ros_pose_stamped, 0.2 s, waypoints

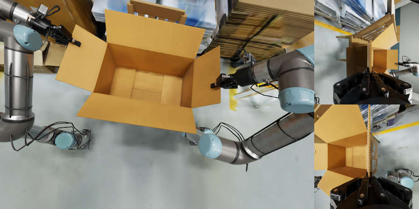R 238 -347 798, 8 45 -89, -14 -88 -46, 4. L 468 321 755, -13 -79 -59, -9 -59 80, 4. Camera 3 -4 1330, 25 -12 -96, -3 -99 11
right_pose: {position: {x: 0.2384, y: -0.3474, z: 0.7975}, orientation: {x: -0.968, y: 0.079, z: -0.021, w: 0.237}}
right_gripper: {position: 0.0043}
left_pose: {position: {x: 0.4676, y: 0.3207, z: 0.7553}, orientation: {x: 0.890, y: -0.072, z: -0.037, w: 0.449}}
left_gripper: {position: 0.0042}

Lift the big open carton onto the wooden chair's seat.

right_pose: {position: {x: 0.2622, y: -0.3534, z: 0.7944}, orientation: {x: -0.966, y: 0.079, z: -0.021, w: 0.244}}
right_gripper: {position: 0.0000}
left_pose: {position: {x: 0.4907, y: 0.3169, z: 0.7541}, orientation: {x: 0.890, y: -0.071, z: -0.038, w: 0.450}}
left_gripper: {position: 0.0000}
